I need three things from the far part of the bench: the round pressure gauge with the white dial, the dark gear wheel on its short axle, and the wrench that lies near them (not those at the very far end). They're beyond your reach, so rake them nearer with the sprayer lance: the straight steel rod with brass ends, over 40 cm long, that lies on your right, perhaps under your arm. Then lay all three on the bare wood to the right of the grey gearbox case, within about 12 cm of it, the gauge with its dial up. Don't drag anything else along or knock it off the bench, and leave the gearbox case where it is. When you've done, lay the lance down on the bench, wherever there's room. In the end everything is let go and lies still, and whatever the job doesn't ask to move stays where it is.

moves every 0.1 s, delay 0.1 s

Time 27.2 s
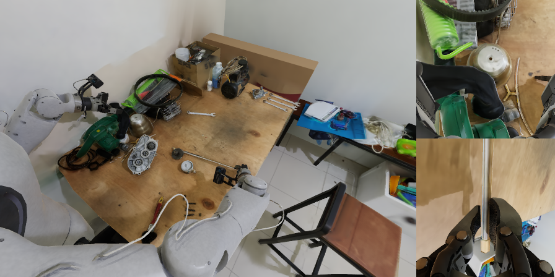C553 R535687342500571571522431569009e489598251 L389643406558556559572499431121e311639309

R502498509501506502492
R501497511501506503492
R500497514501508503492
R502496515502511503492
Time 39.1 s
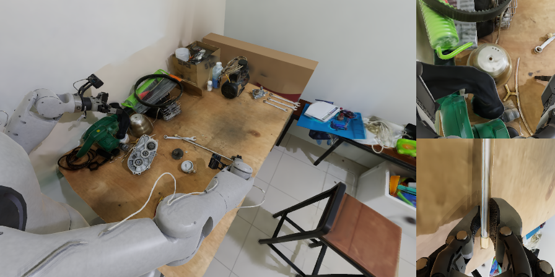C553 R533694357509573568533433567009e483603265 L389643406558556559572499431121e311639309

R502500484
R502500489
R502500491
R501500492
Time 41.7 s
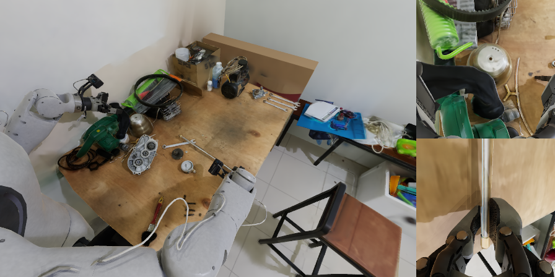C553 R532693340512582556554447566009e489597249 L389643406558556559572499431121e311639309

R494494491495514507492
R493495492495514508492
R493495491495514508492
R494495492495513507492
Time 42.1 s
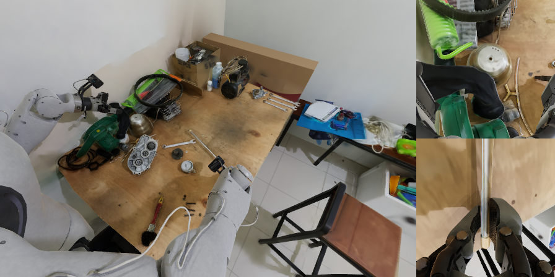C553 R531692334514588545572460557009e490596245 L389643406558556559572499431121e311639309

R495495497498507504492
R495497500498506504492
R496499498497508505492
R496499500498507505492
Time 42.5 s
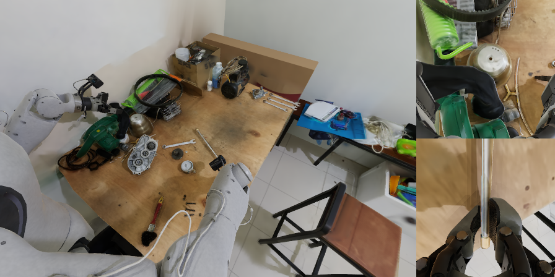C553 R530692329514592536581468549009e490595244 L389643406558556559572499431121e311639309

R496498503500504503492
R497500503500503503492
R496502503500503503492
R497503503500503503492
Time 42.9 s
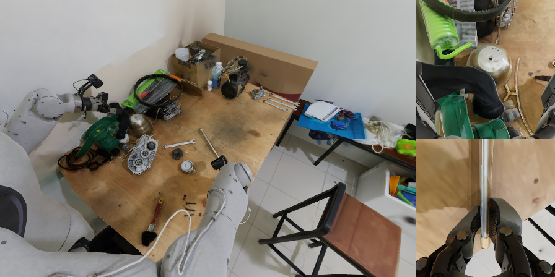C553 R529693328512594532586473544009e490596245 L389643406558556559572499431121e311639309

R496503504500504503492
R497500505500502502514
R497497507501500501513
R498497506501500501510
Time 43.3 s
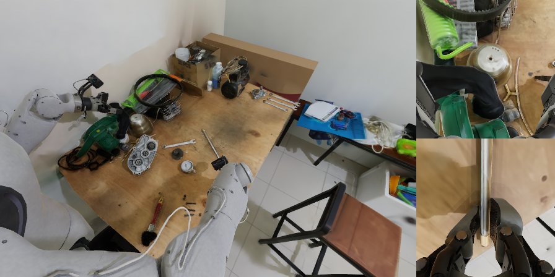C553 R529695327511595530588476541015e490597246 L389643406558556559572499431121e311639309

R498497506
R498497506
R498497506
R498498504
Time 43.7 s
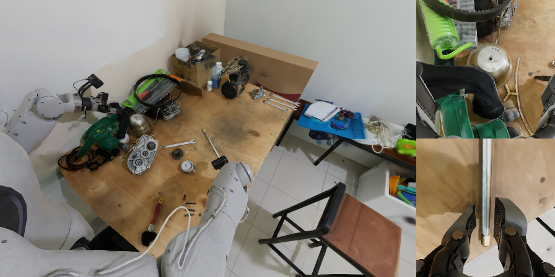C553 R529695328511595531588477541020e490597246 L389643406558556559572499431121e311639309

R499499502
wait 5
R496483501500501500500
R491466501500502500500
R485466507501505501500
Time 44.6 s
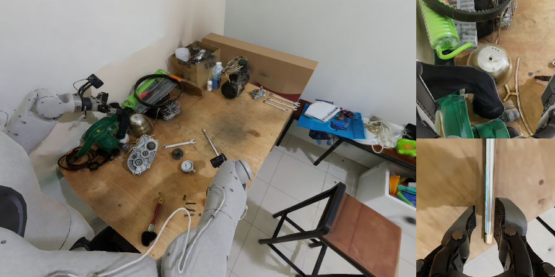C553 R526690328510595530589478540020e490596245 L389643406558556559572499431121e311639309

R478476511501508502500
R481488509500505502500
R480493511500505502509
R475496514500509503509
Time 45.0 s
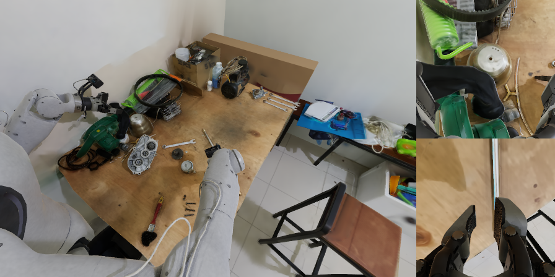C553 R519682332511595530593480532022e491593243 L389643406558556559572499431121e311639309

R468496518500508504505
R469497517500508503505
R468497518500508503505e495512511
R468497517500507504500e494513511
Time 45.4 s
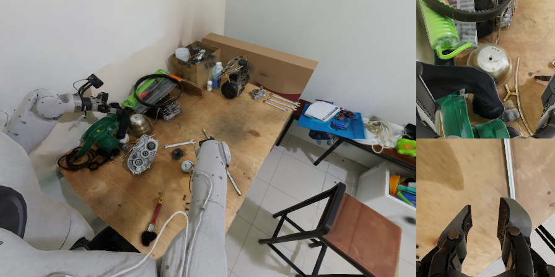C553 R508680339511595528597484519031e490594247 L389643406558556559572499431121e311639309

R468498517500508504505
R468498517499509503505
R468497517500508503500
R467496517500508504505
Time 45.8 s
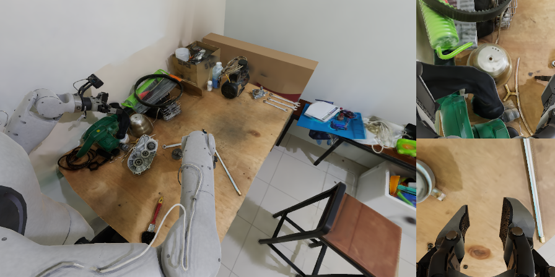C553 R496678345510596527599488506037e488598252 L389643406558556559572499431121e311639309

R468497517499509504505
R469497517500507503500
R468497517500507503505
R467496517500509504500
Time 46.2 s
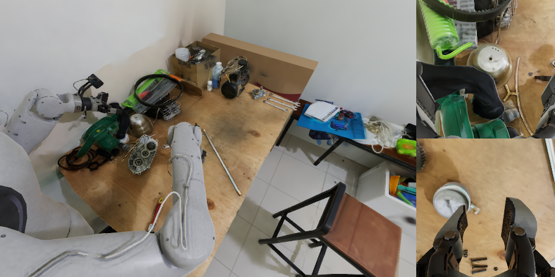C553 R484677352509596525599493493042e486601260 L389643406558556559572499431121e311639309

R468496517500508504500
R470499517500508503505
R470501516499507503505
R471501514499506503500
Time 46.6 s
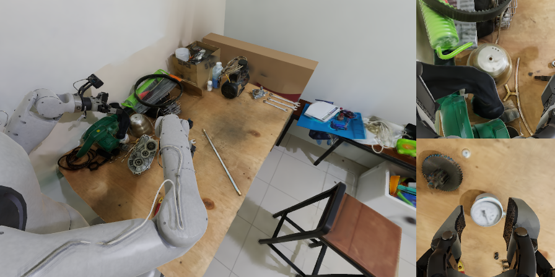C553 R472676359507597524598497480048e482603267 L389643406558556559572499431121e311639309

R482500509500504502500
R487503507
R488506506500502501500
R487507506
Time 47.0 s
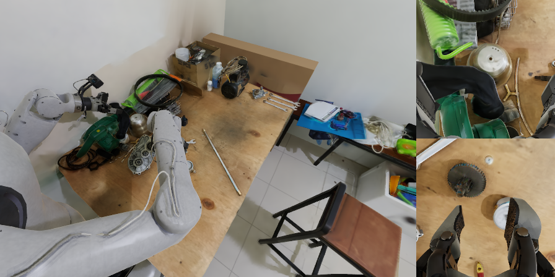C553 R464676363506597524597500476050e479605272 L389643406558556559572499431121e311639309

R490506505
R493505504499501500500
R494505502
R494504502
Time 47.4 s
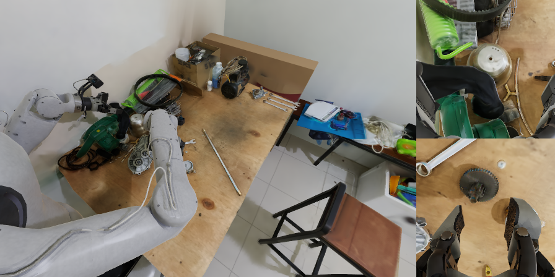C553 R460677365505597524597501474050e476606275 L389643406558556559572499431121e311639309

R494504502
R495504502500501500500
R496504501e499496504
R498504500e501496503
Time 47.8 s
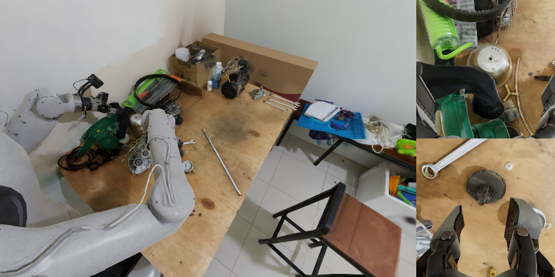C553 R458678367505597524596501474050e475606277 L389643406558556559572499431121e311639309

hold
R501501499
hold
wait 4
R501506498499501499500
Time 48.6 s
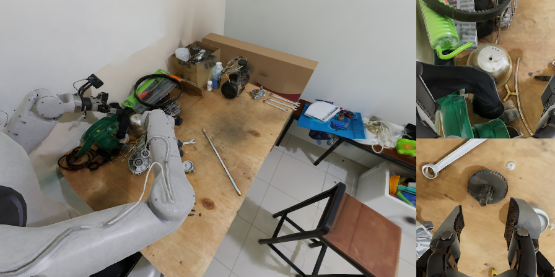C553 R457679367505597524596501473050e475606277 L389643406558556559572499431121e311639309

R501512496
R500517498
R500520501
R500519503
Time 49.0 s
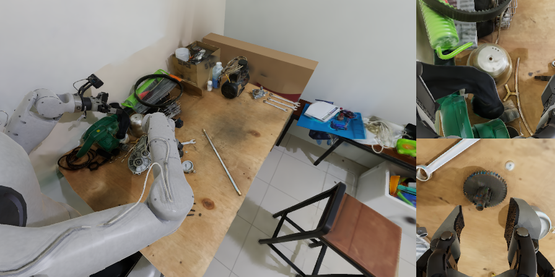C553 R458683366507597523596500472050e474607278 L389643406558556559572499431121e311639309

R499517503
R499511502
R499506501
R499503500500500500460
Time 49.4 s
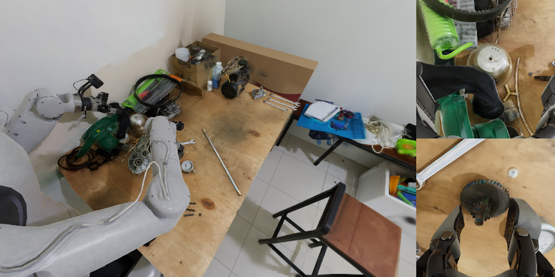C553 R458689367507597523596500472050e472609279 L389643406558556559572499431121e311639309

R499502500500500500460
R499501500500500500464
R499501500500500500478
R499501500500500500478
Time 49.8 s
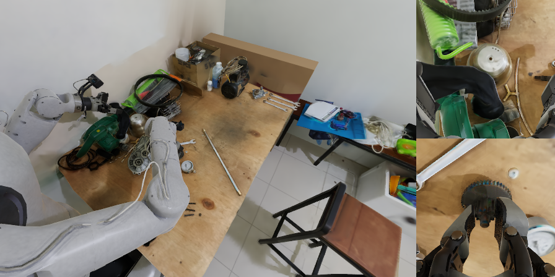C553 R458689367507597523596500472023e472609279 L389643406558556559572499431121e311639309

R499501500500500501478
R499494498
R499488497
R500475496
R501464496
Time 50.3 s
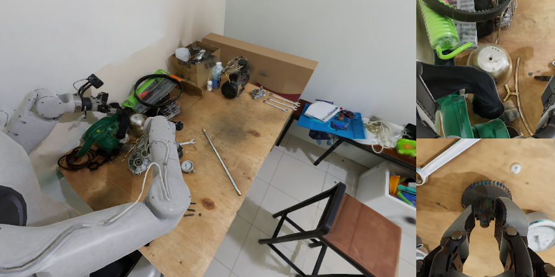C553 R457686366506597522596500473023e473608278 L389643406558556559572499431121e311639309

R502474499
R503489502
R502498500
R501498500
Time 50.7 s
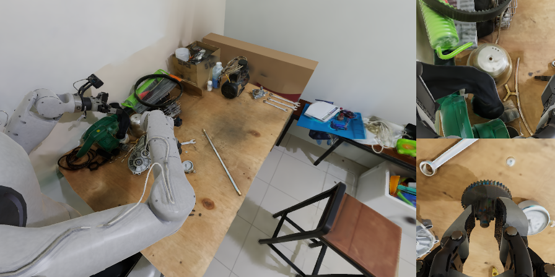C553 R457679365506597523596501473023e476606276 L389643406558556559572499431121e311639309

R501498500
R501498500
R501499501
R501499501
hold
R495500487
R490500472
R490503468
R490504467
R489503465
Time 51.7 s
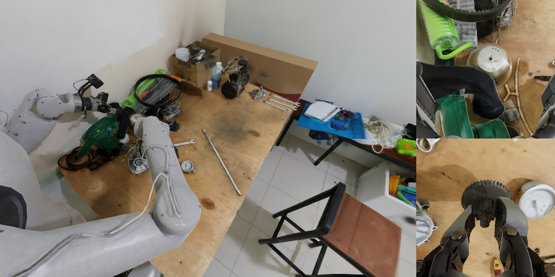C553 R454678356506597523596501472023e479606270 L389643406558556559572499431121e311639309

R489504468
R490504468
R488504466
R489504469
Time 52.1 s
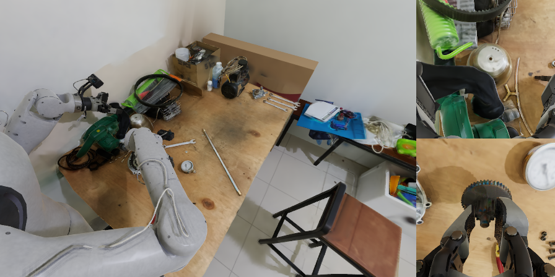C553 R449679343506597523596501472023e482607261 L389643406558556559572499431121e311639309

R489508473e499510480
R490510477e497512482
R488511478
R493506488
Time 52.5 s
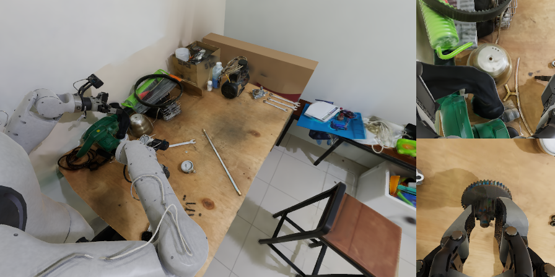C553 R445682333506597523596501472023e483610253 L389643406558556559572499431121e311639309

R495507492
R496509493
R495511492
R496509493e494511493
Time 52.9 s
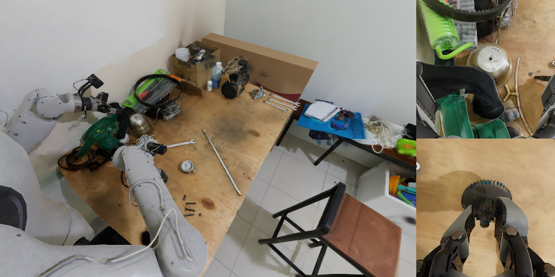C553 R443684330506597523596501472023e482611251 L389643406558556559572499431121e311639309

R496507495e493511493
R494507496
R495506498
R497507499
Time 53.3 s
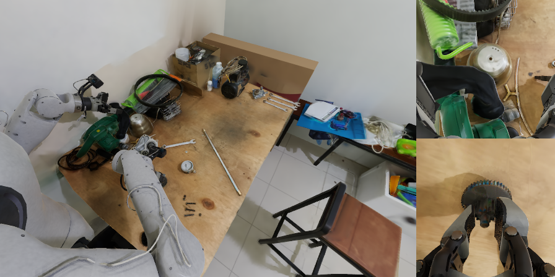C553 R442687328506597523596500472023e480614249 L389643406558556559572499431121e311639309

R498506499
R498503499500499499522
R498501500500499499522e496506498
R498501500500500500517e496506497
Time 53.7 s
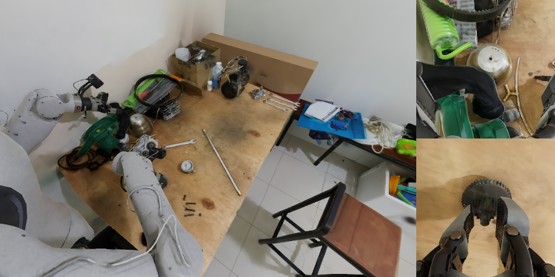C553 R442688328507597523596500472033e480615248 L389643406558556559572499431121e311639309

R496502499
R497502499
hold
hold
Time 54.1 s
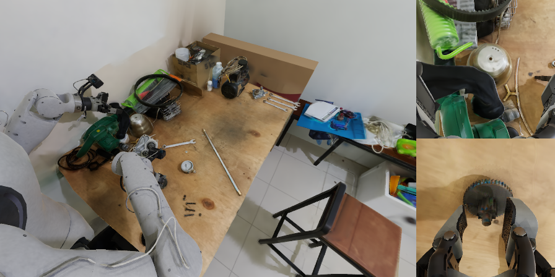C553 R442689328507597523596500472043e479616248 L389643406558556559572499431121e311639309

hold
hold
hold
hold
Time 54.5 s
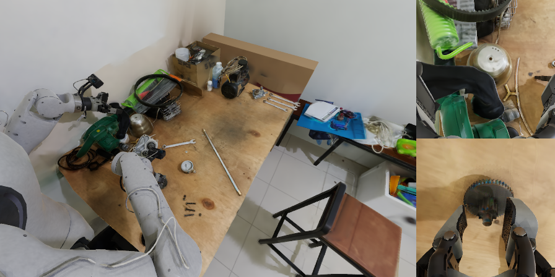C553 R442689328507597523596500472043e479616248 L389643406558556559572499431121e311639309

R501483502500501501500
R503467505501502501500
R510469520503506501500
R515481529502510502500
R509491520501506502500
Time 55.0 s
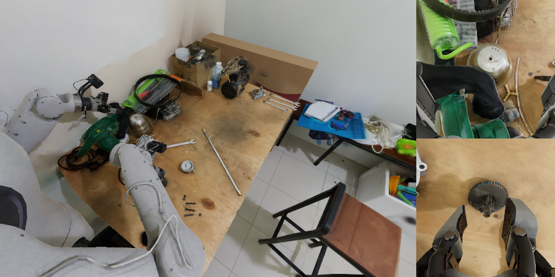C553 R444680332506597523594502466043e480614251 L389643406558556559572499431121e311639309

R509497522502506502500
R511502528501509503500
R513501531501510503500
R513501532502510504500
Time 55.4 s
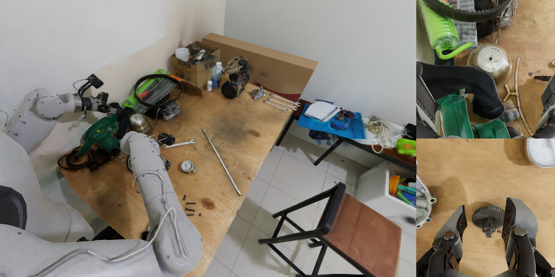C553 R448679342505597524590506456043e478615256 L389643406558556559572499431121e311639309

R514501533502511504500
R513501530502510503500
R512501532502510503500e484508520
R513502534502512504500e482508523
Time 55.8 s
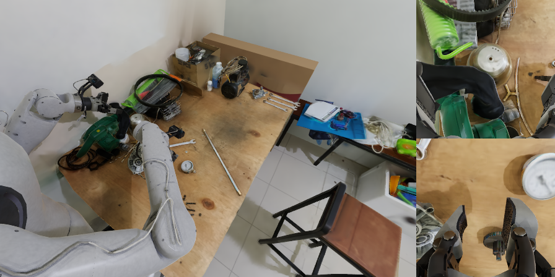C553 R454679354505596526582511443043e474617264 L389643406558556559572499431121e311639309

R508502527501510504500
R506503524500511503500
R506503527500515503500
R503504525500517504493
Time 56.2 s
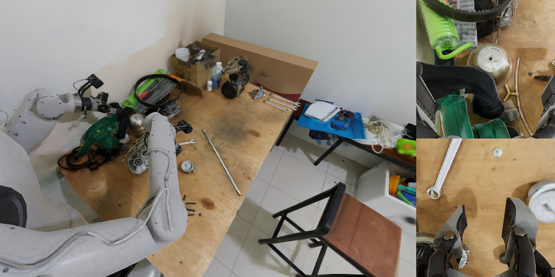C553 R459681366506596526570515430043e467620272 L389643406558556559572499431121e311639309

R496506520500517505493
R491509518499517506492
R490508518499517506495
R489507518499516505494
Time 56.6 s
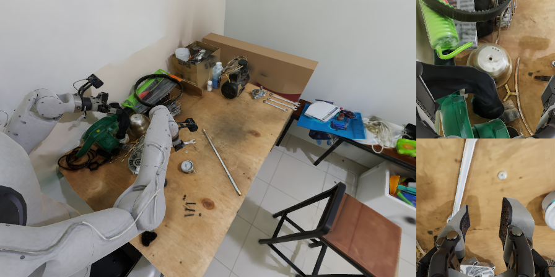C553 R462683374509597523550516415034e450625281 L389643406558556559572499431121e311639309

R489508515499513505500
R489506512499510505500
R494504510499508503500
R494503509499506502500
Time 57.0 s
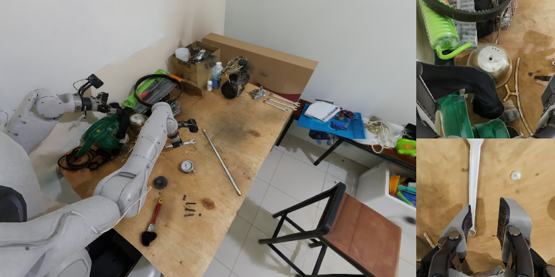C553 R459686379509598520534516407030e436624290 L389643406558556559572499431121e311639309

R495503508499505502500
R496502507499505502500
R497502507499505502500
R496502507499505502500
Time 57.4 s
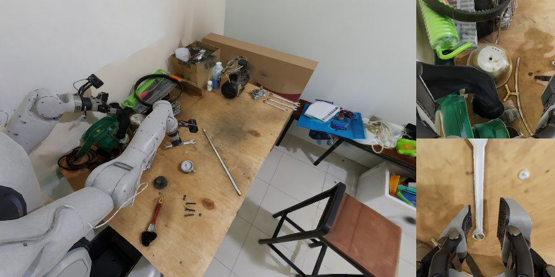C553 R458688381508598517526515405030e431619296 L389643406558556559572499431121e311639309

R497500505499504501500
R497499503
R498499502
hold
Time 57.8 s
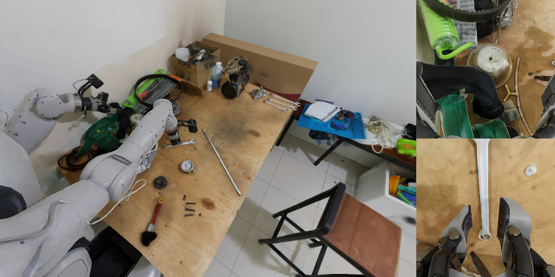C553 R457688383508598516522514403030e429615299 L389643406558556559572499431121e311639309

hold
R501499501
hold
hold
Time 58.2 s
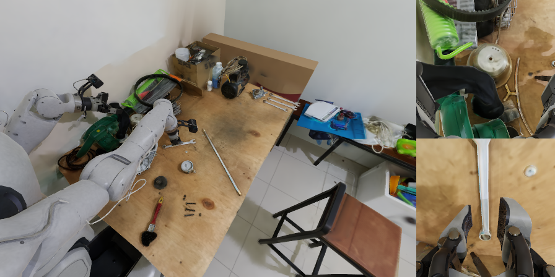C553 R457688383508598516522514403030e429615299 L389643406558556559572499431121e311639309

hold
R499508502
R499517504
R498517503
R499511502
R500505501
